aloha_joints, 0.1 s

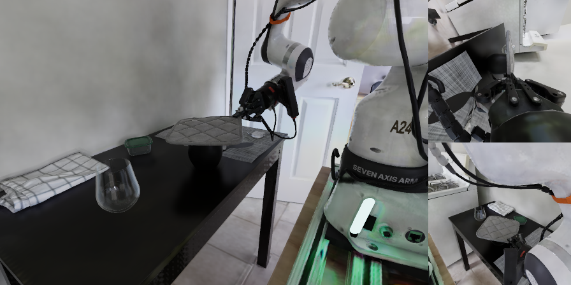R joints -45 28 -11 -124 53 90 -63, 378 -191 135, 32 88 -35, 23 29 93, 4. Camera 43 452 334, 51 -77 -37, -83 -55 0
[-0.787, 0.492, -0.185, -2.158, 0.926, 1.571, -1.107, 0.05]

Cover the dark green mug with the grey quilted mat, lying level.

[-0.785, 0.475, -0.187, -2.172, 0.924, 1.581, -1.107, 0.00]
